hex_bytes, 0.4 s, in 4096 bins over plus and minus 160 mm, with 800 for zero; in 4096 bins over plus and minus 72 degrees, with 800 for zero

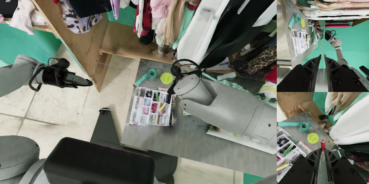R 183 646 298, 9 81 58, 78 -42 46, 10. L -185 566 233, 98 7 -19, 7 -100 -1, 14. Camera 767, 0 94 33, 100 0 0

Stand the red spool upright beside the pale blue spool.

7EE8068007F47EEC43ED5800800800800800800FFF
